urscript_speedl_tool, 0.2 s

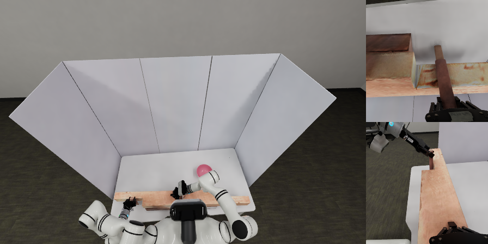R -78 1264 355, -72 70 -2, -3 0 100, 0. L -375 1237 318, -1 62 78, -100 1 -2, 30. Camera 1421, 0 75 66, 100 -1 0

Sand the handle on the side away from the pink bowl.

speedl(in_tool([0.000, 0.000, 0.000, 0.00, 0.00, 0.00]), a=5) # right
rq_move(255) # right
speedl(in_tool([-0.001, 0.056, -0.003, 0.00, 0.00, 0.00]), a=5) # left
rq_move(255) # left
